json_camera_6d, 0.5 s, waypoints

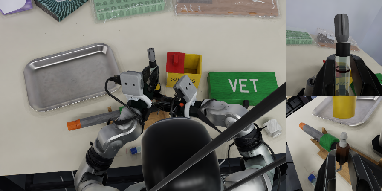R 43 19 876, -85 -16 50, 50 -54 68, 13. L 25 -68 810, 36 -83 43, 88 15 -46, 18. Camera 908, 0 -48 -87
{"right": {"position": [0.043, 0.019, 0.876], "rotation": [-0.167, -0.826, -0.539, 0.501, -0.541, 0.675], "gripper": 0.013}, "left": {"position": [0.025, -0.068, 0.810], "rotation": [-0.315, -0.543, -0.779, 0.876, 0.149, -0.458], "gripper": 0.018}}

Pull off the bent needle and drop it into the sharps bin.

{"right": {"position": [0.148, -0.125, 0.915], "rotation": [-0.076, -0.682, -0.727, 0.818, -0.460, 0.345], "gripper": 0.000}, "left": {"position": [0.025, -0.068, 0.810], "rotation": [-0.315, -0.543, -0.778, 0.876, 0.148, -0.458], "gripper": 0.000}}
